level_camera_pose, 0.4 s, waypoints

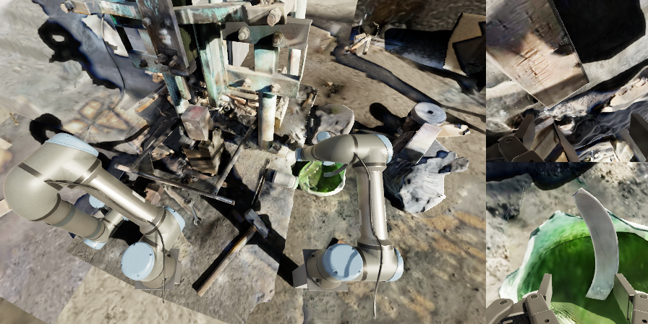R 601 1245 822, 48 88 3, -1 4 -100, 60. L -598 1105 558, 13 80 58, -76 -30 58, 88. Camera 1502, -1 84 55, 100 1 0
R650811455548588503499504400060 L350776389513580558424470558088

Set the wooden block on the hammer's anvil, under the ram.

L354784397508574567409478535087
